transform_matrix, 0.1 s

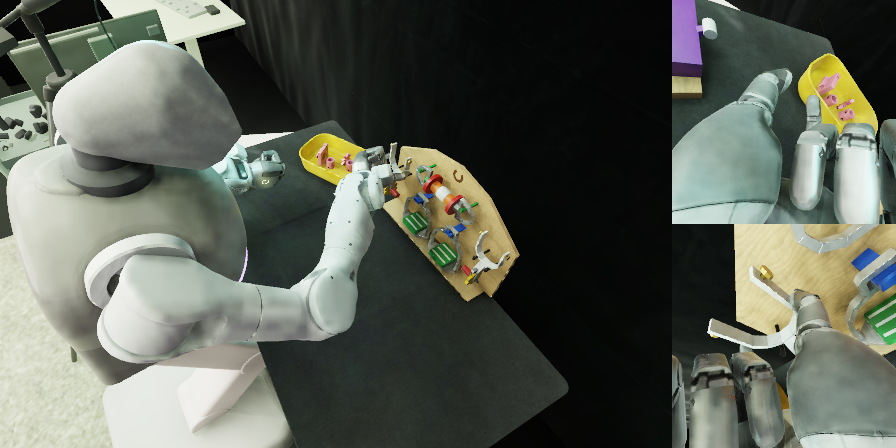R 649 57 201, 100 -2 -1, -2 -100 -1, 70, tips -59 -57 202, -58 -143 201, -27 -79 96, -7 -82 91, 12 -87 82. L 372 313 144, 57 81 -15, 79 -59 -18, 29, tips -51 75 195, -50 113 195, -26 79 97, -7 82 92, 11 86 82. Camera 86 -554 926, 32 54 -78, 86 -51 0
right matrix: 0.011 -0.023 1.000 0.649 -0.006 -1.000 -0.023 0.057 1.000 -0.006 -0.011 0.201; gripper: 0.070; thumb: -0.059 -0.057 0.202; index: -0.058 -0.143 0.201; middle: -0.027 -0.079 0.096; ring: -0.007 -0.082 0.091; little: 0.012 -0.087 0.082
left matrix: 0.229 0.792 0.566 0.372 0.019 -0.585 0.811 0.313 0.973 -0.175 -0.149 0.144; gripper: 0.029; thumb: -0.051 0.075 0.195; index: -0.050 0.113 0.195; middle: -0.026 0.079 0.097; ring: -0.007 0.082 0.092; little: 0.011 0.086 0.082

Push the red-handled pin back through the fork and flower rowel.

right matrix: 0.010 -0.020 1.000 0.653 -0.007 -1.000 -0.020 0.058 1.000 -0.007 -0.010 0.201; gripper: 0.027; index: -0.058 -0.142 0.201
left matrix: 0.230 0.791 0.567 0.372 0.020 -0.586 0.810 0.313 0.973 -0.176 -0.151 0.144; gripper: 0.032; thumb: -0.051 0.076 0.195; index: -0.050 0.112 0.194
